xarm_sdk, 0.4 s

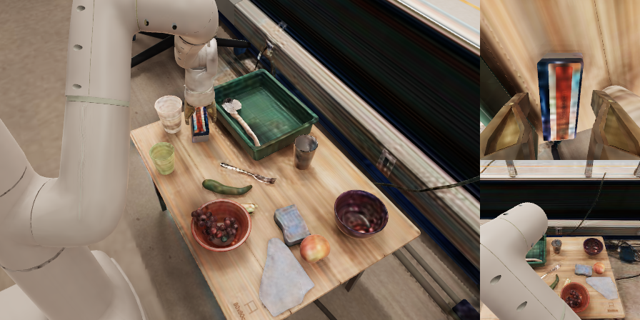R 540 279 56, -6 3 -100, -92 39 7, 91. Camera 168 -568 917, 35 55 -76, 85 -53 0
arm.set_servo_cartesian([540.5, 279.0, 56.1, 176.2, 0.2, -112.9])
arm.set_gripper_position(487)

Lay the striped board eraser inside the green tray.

arm.set_servo_cartesian([538.4, 285.1, 33.3, 176.4, -0.3, -112.3])
arm.set_gripper_position(489)
